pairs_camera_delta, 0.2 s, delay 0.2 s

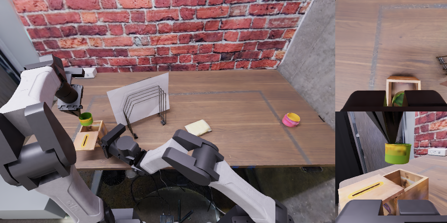R -294 141 686, -86 -36 35, 50 -53 69, 0. L -361 13 638, -13 30 95, 99 -1 14, 2. Camera 630, -1 -70 -72

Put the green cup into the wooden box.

R: position x=+0 y=+0 z=+0 rotation rx=+0.0 ry=+0.1 rz=+0.0 | L: position x=+2 y=+7 z=+13 rotation rx=-0.7 ry=-1.7 rz=-0.8 grip=-2
